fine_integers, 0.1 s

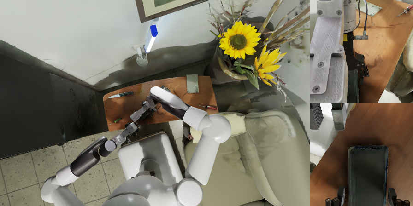R 410 -146 24, -13 31 -94, 92 39 0, 69. L 336 -66 94, 26 -64 -72, -92 -38 0, 13. Camera 336 -197 1308, 8 -1 -100, -31 -95 -1
41016,-14601,2416,-15743,-23709,-2738,6851,33601,-6643,9419,21504,-14345,8612,1299

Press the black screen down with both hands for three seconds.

41016,-14695,3853,-15798,-23588,-2810,6934,33870,-6606,9040,21501,-14356,8607,1164
